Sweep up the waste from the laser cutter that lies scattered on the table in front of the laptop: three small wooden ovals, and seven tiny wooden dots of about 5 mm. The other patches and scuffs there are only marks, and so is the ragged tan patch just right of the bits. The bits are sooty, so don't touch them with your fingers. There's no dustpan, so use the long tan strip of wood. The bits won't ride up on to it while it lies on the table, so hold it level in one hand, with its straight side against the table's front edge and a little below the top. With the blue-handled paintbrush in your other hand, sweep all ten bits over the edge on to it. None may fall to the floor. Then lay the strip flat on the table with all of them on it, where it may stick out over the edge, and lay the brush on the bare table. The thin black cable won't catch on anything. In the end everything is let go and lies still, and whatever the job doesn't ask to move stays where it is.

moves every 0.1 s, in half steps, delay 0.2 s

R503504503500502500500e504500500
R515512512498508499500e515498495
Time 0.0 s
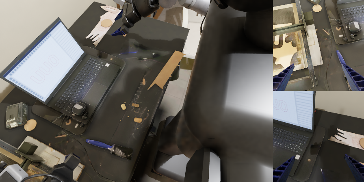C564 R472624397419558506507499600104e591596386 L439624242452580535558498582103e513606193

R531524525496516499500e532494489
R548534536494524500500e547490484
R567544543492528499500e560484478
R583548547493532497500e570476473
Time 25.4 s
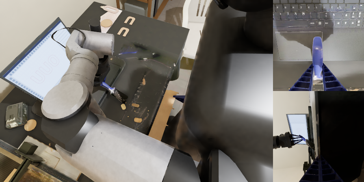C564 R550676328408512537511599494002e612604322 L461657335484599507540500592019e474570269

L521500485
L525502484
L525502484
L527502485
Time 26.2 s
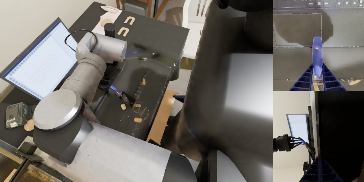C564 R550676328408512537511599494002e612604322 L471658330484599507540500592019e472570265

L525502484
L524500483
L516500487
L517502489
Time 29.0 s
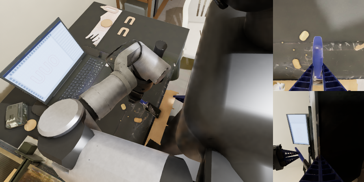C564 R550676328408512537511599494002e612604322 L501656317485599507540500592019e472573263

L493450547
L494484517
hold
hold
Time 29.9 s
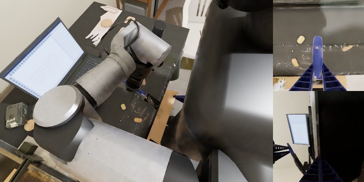C564 R550676328408512537511599494002e612604322 L497647324484599507540500591019e472569266

L471502504
L471504504e492488493
L471504504e494488493
L469502503
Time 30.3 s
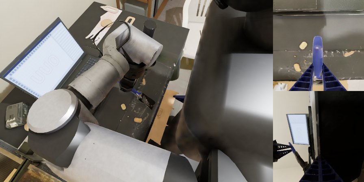C564 R550676328408512537511599494002e612604322 L491647324484598507540500592019e471568264

L471502504501500503490
L469502503
L469504503
L467504502
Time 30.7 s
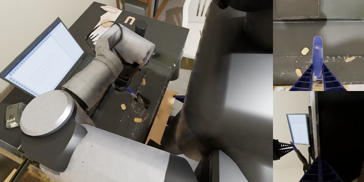C564 R550676328408512537511599494002e612604322 L486648325483598508540500591019e470567263

L469504503
L473504503
L473502503
L471502502
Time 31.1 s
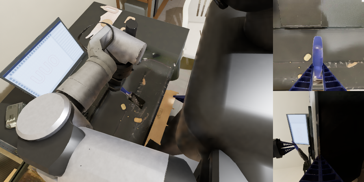C564 R550676328408512537511599494003e612604322 L480649326483598508540500592019e469567262

L469502503501498503490
L471504504
L469504503
L467504502
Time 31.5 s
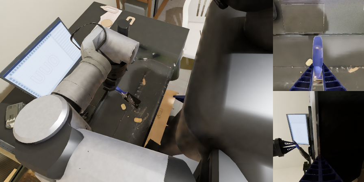C564 R550676328408512537511599494003e612604322 L475649326482598508540500592019e469566261

L471504502
L473504503e500512494
L471502504e500512494
L471504504
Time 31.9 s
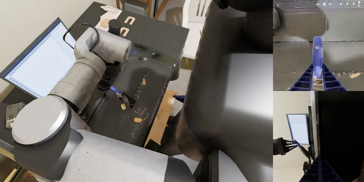C564 R550676328408512537511599494003e612604322 L468650327482598508540500592019e469567260

L471504504
L473504504502500501490
L473502504
L473502504
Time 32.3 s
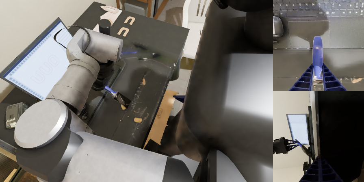C564 R550676328408512537511599494003e612604322 L463651327481598508540500592019e469568260

L471502504
L471504504
L472502506501498503490
L472502506
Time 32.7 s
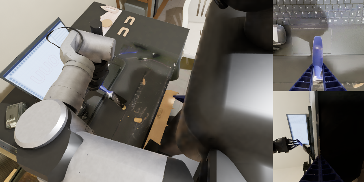C564 R550676328408512537511599494003e612604322 L457651328481598508540500592019e469568260

L472502506
L469502503
L474502505
L488512504
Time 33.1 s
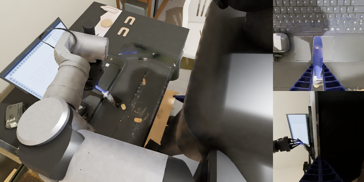C564 R550676328408512537511599494003e612604322 L451652328480598508540501592019e469568261

L499524504
L502522501
L503516497
L505514498
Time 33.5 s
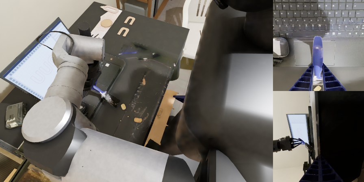C564 R550676328408512537511599494003e612604322 L450655329480598508539500592019e470570262

L516510493
L525504490
L527502487
L527502487
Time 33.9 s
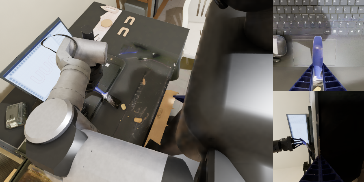C564 R550676328408512537511599494003e612604322 L454657328480598509539500592019e470571260

L527502487
L519502490e497512486
L518502488e499514485
L524502488
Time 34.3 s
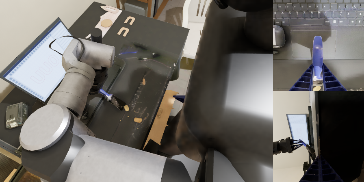C564 R550676328408512537511599494003e612604322 L458657326480598508539500592019e469571258

L528500487
L527500487
L527502487
L519502490
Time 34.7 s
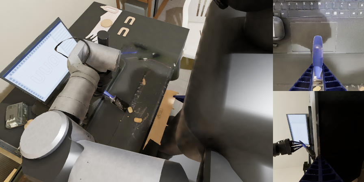C564 R550676328408512537511599494003e612604322 L463657323480598509539500592019e469573256

L519502490
L520500486
L527502487
L527502487
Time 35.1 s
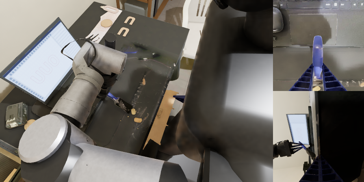C564 R550676328408512537511599494003e612604322 L468657321480598509539500592019e468573255

L527502487
L517500489
L517500489
L520502486
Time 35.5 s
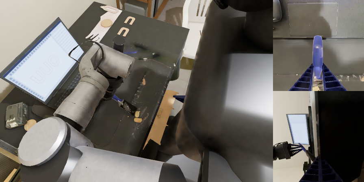C564 R550676328408512537511599494003e612604322 L472657319480598509540500592019e468574253

L527502487e502516490
L527502487501502498490e504516491
L530502488
L518500492
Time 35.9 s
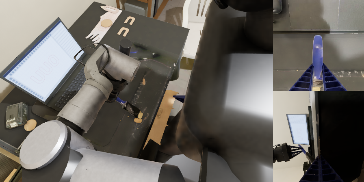C564 R550676328408512537511599494003e612604322 L477658317480598509540500592019e468576252

L519500490
L521500489
L527502487
L527502487
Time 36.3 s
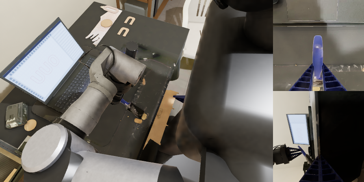C564 R550676328408512537511599494003e612604322 L482657315481598509540499592019e468577251

L529502486
L521500491
L520500493
L523500490
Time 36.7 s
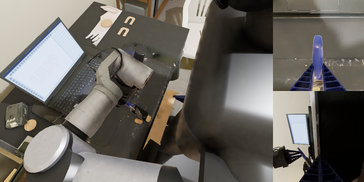C564 R550676328408512537511599494003e612604322 L486658313481598509540499592019e469578251

L530502488
L530502488
L530502488
L523502490
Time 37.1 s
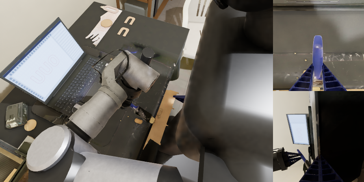C564 R550676328408512537511599494002e612604322 L491658311480598509539499592019e469579251

L521500491
L523500490e500490511
L528500489e499488513
L515484495
